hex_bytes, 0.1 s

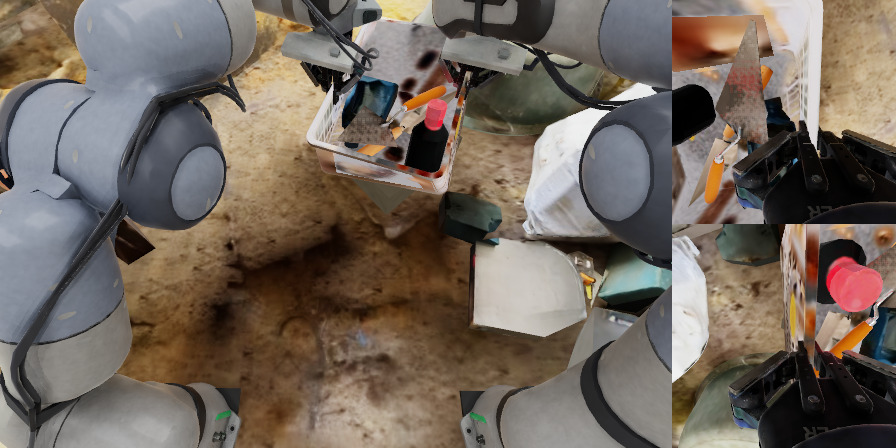R 254 618 628, 0 100 0, -94 0 33, 12. L -24 633 636, -3 100 -8, -93 0 36, 12. Camera 769, -2 89 45, 100 3 0

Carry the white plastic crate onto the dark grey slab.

7FE8058018008008007A17FD7F87FA80780C8017A1
